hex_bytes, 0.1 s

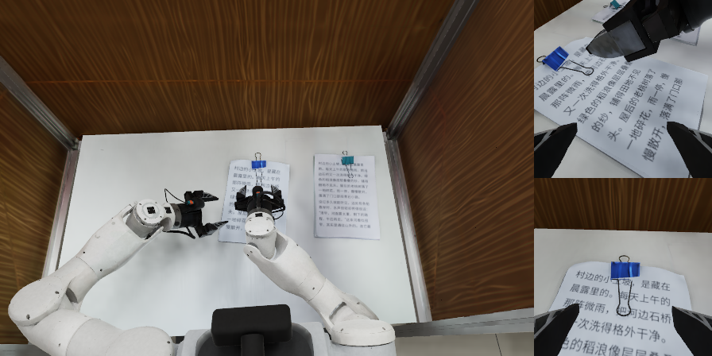R -32 1135 447, -5 58 82, 100 0 6, 79. L -158 1144 379, 73 62 29, 38 -1 -92, 79. Camera 1227, -1 92 40, 100 1 0

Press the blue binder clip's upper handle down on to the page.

7FE7FE8058008008000088017F9801800800800002
